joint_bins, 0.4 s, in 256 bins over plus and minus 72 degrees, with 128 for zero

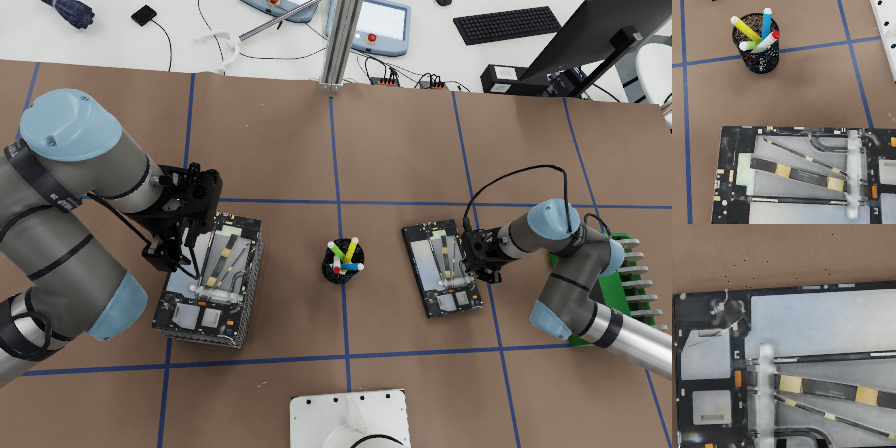R joints 37 -80 106 -73 117 -33, 399 -321 58, -1 6 -100, 99 12 0, 24. L joints -54 -102 -129 -84 -136 45, 390 308 304, -6 -25 -97, -98 19 1, 88. Camera 149 195 980, 36 -18 -92, -7 -98 17

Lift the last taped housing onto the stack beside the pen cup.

135 126 125 138 137 125 72 128 128 128 128 128 128 255
